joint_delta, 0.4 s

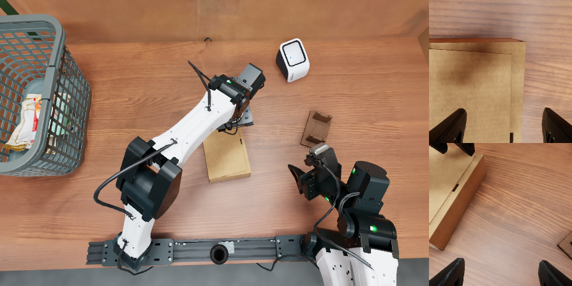R joints -12 33 25 -39 -31 -26, 218 -207 145, 71 37 -60, 45 -89 -2, 54. L joints -37 123 105 -61 -2 -49, 364 -39 100, 16 -11 -98, 14 -98 13, 54. Camera 60 30 793, 33 -1 -95, -3 -100 0

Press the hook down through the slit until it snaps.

R484509518497458462501 L582331420440527581501
